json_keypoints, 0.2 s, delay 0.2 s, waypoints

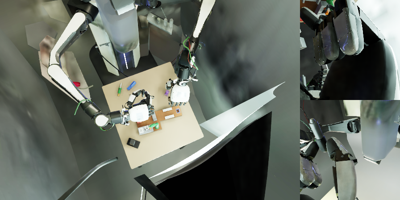R 397 -21 263, -79 58 22, -59 -81 0, 14, tips 44 93 64, 45 53 70, 22 75 5, 35 74 -9, 46 75 -28. L 410 116 126, -38 -69 -62, 92 -28 -26, 34, tips 38 -104 73, 39 -44 75, 22 -73 14, 36 -74 -2, 51 -73 -16. Camera 766 -135 1452, -26 10 -96, 37 93 0
{"right": {"points": [491.9, -90.6, 236.9, 407.7, -7.4, 262.9, 387.3, -35.1, 263.0], "thumb": [43.8, 93.4, 63.9], "index": [45.2, 52.6, 69.7], "middle": [21.8, 74.6, 5.2], "ring": [35.1, 74.4, -8.8], "little": [46.2, 74.6, -28.1]}, "left": {"points": [456.2, 198.2, 200.6, 435.5, 108.2, 119.3, 385.3, 123.4, 133.4], "thumb": [38.3, -103.8, 73.2], "index": [39.3, -43.9, 74.8], "middle": [22.0, -73.2, 13.8], "ring": [35.5, -74.0, -1.8], "little": [50.5, -73.1, -16.0]}}

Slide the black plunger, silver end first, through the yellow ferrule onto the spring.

{"right": {"points": [502.0, -73.9, 184.9, 417.3, 3.3, 221.6, 405.3, -12.7, 222.4], "thumb": [43.8, 93.5, 64.0], "index": [45.2, 52.5, 69.7]}, "left": {"points": [455.6, 198.5, 199.8, 437.4, 107.5, 118.2, 382.5, 124.0, 133.5], "thumb": [38.5, -102.3, 72.8], "index": [39.3, -44.8, 74.5]}}
